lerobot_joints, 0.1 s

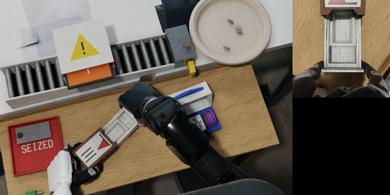R joints -44 7 19 19 -82 10 59, 449 60 -7, -13 12 -98, 83 55 -4, 57, tips -17 74 179, -18 147 188, -23 86 125, -40 84 125, -57 84 117. L joints -2 -9 18 -18 60 10 -44, 372 176 -25, 41 -74 -53, 86 51 -5, 64, tips 21 83 170, 21 165 175, 26 105 118, 46 107 114, 62 108 107. Camera 123 74 1121, 31 -5 -95, -17 -99 0
{"right_j1.pos": -43.7, "right_j2.pos": 7.0, "right_j3.pos": 18.5, "right_j4.pos": 19.1, "right_j5.pos": -81.8, "right_j6.pos": 10.1, "right_j7.pos": 58.8, "right_grip.pos": 63, "right_thumb_x.pos": -16.7, "right_thumb_y.pos": 74.0, "right_thumb_z.pos": 179.0, "right_index_x.pos": -17.6, "right_index_y.pos": 147.2, "right_index_z.pos": 188.1, "right_middle_x.pos": -22.5, "right_middle_y.pos": 86.5, "right_middle_z.pos": 124.8, "right_ring_x.pos": -39.6, "right_ring_y.pos": 83.6, "right_ring_z.pos": 124.8, "right_little_x.pos": -57.4, "right_little_y.pos": 84.0, "right_little_z.pos": 116.7, "left_j1.pos": -2.1, "left_j2.pos": -8.7, "left_j3.pos": 17.8, "left_j4.pos": -18.1, "left_j5.pos": 60.3, "left_j6.pos": 10.1, "left_j7.pos": -44.1, "left_grip.pos": 68, "left_thumb_x.pos": 21.0, "left_thumb_y.pos": 83.0, "left_thumb_z.pos": 170.4, "left_index_x.pos": 21.2, "left_index_y.pos": 164.9, "left_index_z.pos": 174.6, "left_middle_x.pos": 25.9, "left_middle_y.pos": 104.8, "left_middle_z.pos": 118.4, "left_ring_x.pos": 46.4, "left_ring_y.pos": 106.9, "left_ring_z.pos": 113.9, "left_little_x.pos": 61.7, "left_little_y.pos": 108.2, "left_little_z.pos": 107.4}

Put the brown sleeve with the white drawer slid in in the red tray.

{"right_j1.pos": -43.4, "right_j2.pos": 7.1, "right_j3.pos": 17.1, "right_j4.pos": 20.7, "right_j5.pos": -79.3, "right_j6.pos": 9.2, "right_j7.pos": 57.6, "right_grip.pos": 12, "right_thumb_x.pos": -16.9, "right_thumb_y.pos": 73.8, "right_thumb_z.pos": 179.0, "right_index_x.pos": -17.6, "right_index_y.pos": 146.9, "right_index_z.pos": 188.1, "right_middle_x.pos": -22.5, "right_middle_y.pos": 86.5, "right_middle_z.pos": 124.8, "right_ring_x.pos": -39.6, "right_ring_y.pos": 83.6, "right_ring_z.pos": 124.8, "right_little_x.pos": -57.4, "right_little_y.pos": 84.0, "right_little_z.pos": 116.7, "left_j1.pos": -2.1, "left_j2.pos": -8.7, "left_j3.pos": 17.8, "left_j4.pos": -18.1, "left_j5.pos": 60.3, "left_j6.pos": 10.1, "left_j7.pos": -44.1, "left_grip.pos": 20, "left_thumb_x.pos": 21.0, "left_thumb_y.pos": 82.1, "left_thumb_z.pos": 170.4, "left_index_x.pos": 21.2, "left_index_y.pos": 164.8, "left_index_z.pos": 174.6, "left_middle_x.pos": 25.9, "left_middle_y.pos": 104.8, "left_middle_z.pos": 118.4, "left_ring_x.pos": 46.4, "left_ring_y.pos": 106.9, "left_ring_z.pos": 113.9, "left_little_x.pos": 61.7, "left_little_y.pos": 108.2, "left_little_z.pos": 107.4}
